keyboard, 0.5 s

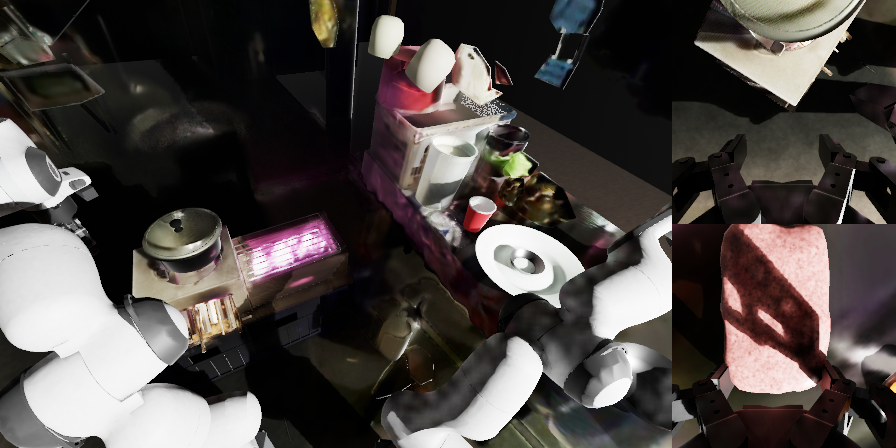R 870 679 447, 3 98 17, 99 0 -14, 73. L -623 604 509, 0 100 0, 84 0 -55, 64. Camera 1114, 2 71 71, 100 -3 0

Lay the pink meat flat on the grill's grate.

R> a50 r64 s13 q1 x40 L> x1
